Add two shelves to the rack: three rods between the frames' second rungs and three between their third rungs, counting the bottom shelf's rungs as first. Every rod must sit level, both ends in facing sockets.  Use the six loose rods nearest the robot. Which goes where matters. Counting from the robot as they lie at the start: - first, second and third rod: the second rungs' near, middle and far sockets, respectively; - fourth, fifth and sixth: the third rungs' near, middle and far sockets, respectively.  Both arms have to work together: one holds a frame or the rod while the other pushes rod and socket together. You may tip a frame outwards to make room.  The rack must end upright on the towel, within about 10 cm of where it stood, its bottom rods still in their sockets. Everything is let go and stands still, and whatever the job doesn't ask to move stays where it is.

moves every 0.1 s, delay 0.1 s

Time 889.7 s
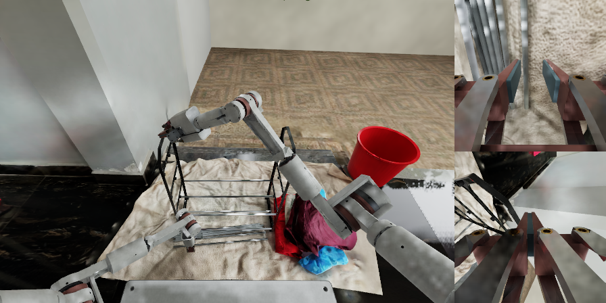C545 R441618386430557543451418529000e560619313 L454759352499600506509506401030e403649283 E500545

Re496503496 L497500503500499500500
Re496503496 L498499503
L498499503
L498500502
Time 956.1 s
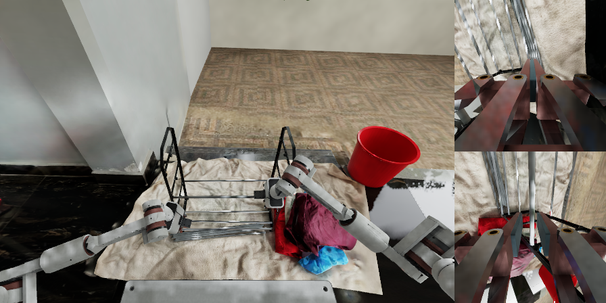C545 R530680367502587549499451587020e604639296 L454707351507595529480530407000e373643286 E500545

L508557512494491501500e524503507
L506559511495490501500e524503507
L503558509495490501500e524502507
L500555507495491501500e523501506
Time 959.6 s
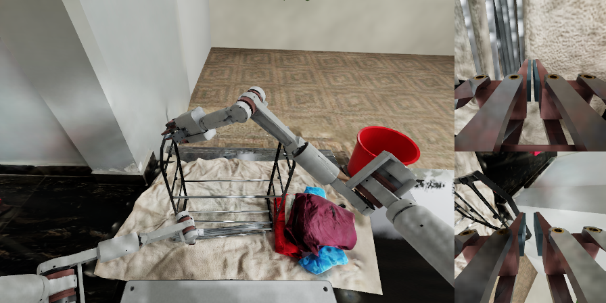C545 R444618386430557543451418529000e573612322 L454755357498599515509516402017e395644291 E500545

Re485516486 L502512503497499500500e525507491
R498500498 L505514501495497499500
L504509501497499499500
Re488512488 L502506503e514502495
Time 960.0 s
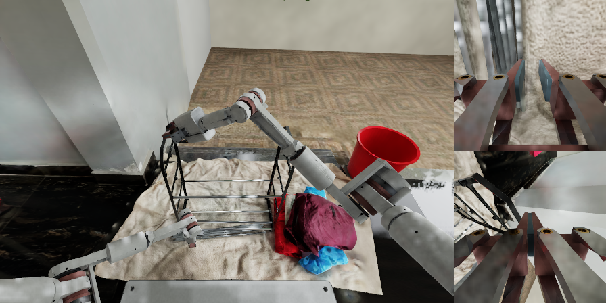C545 R443618386430557542451418529000e570614319 L455759358498599511511511401019e401645289 E500545

Re485514486 L500508501e515504493
R499501498 L502509497
L501508498
L501504493
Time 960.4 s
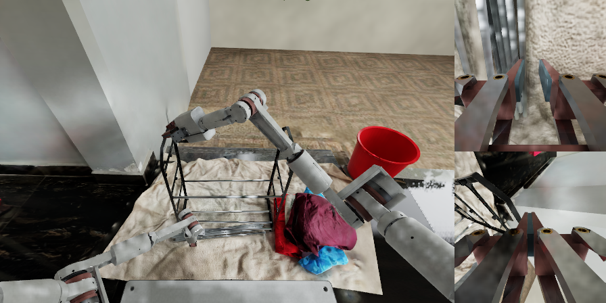C545 R444618386430557543451418529000e567617317 L455762359499599512510512401019e404646288 E500545

Re489509489 L502501487
Re488509489 L502501489
L501502490e503505490
L501501489e503506488
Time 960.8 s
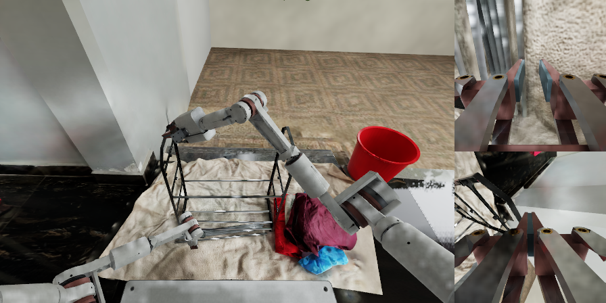C545 R444618386430557543451418529000e565619315 L456762356499599512510513401020e404648285 E500545

L501501488
L499498494499499500507
Re492506493 L498495498499500500507
Re492506493 L498494500499500500505
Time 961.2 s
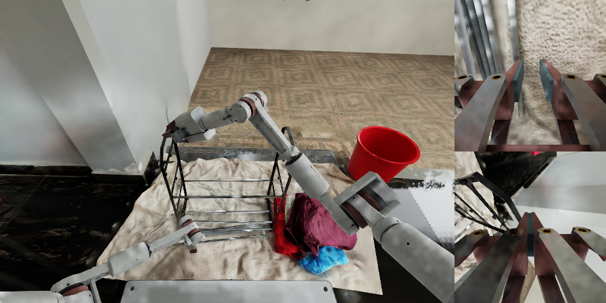C545 R444618386430557543451418529000e565619314 L456761353499599511510511401025e403649282 E500545

L497495500
L498495500
L498497501
L498499502
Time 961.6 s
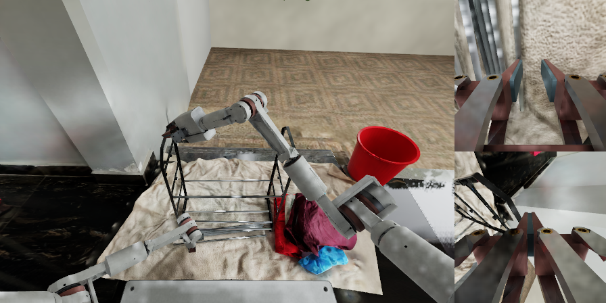C545 R444618386430557543451418529000e563620313 L455759353499599511511511401026e402649282 E500545

L497500503e503501498
L497500502500499500500e503501498
Re495503496 L498500501
Re495503495 L498500502
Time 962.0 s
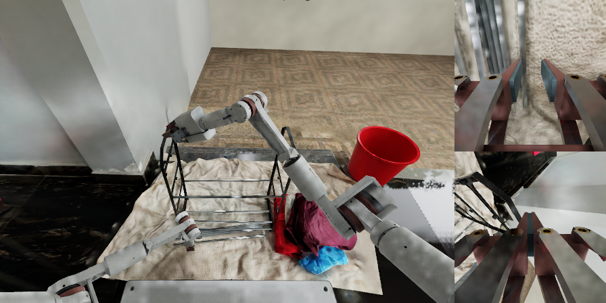C545 R444618386430557543451418529000e563620313 L453759354498599511511511401026e402649281 E500545

L498500502
L498500502
L497500503
L498500503499499500500
